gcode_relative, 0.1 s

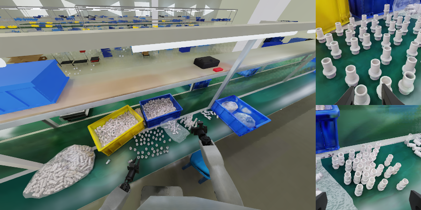R 600 -311 228, 89 -9 -44, -1 -99 17, 89. L 352 240 59, 94 -24 -23, -25 -97 -1, 30. Base. Camera 157 61 981, 69 0 -72, 1 -100 1

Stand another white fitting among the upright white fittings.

T2 G91 G1 X-5.1 Y5.7 Z8.5 A1.7 B2.8 C-2.4 S31.1
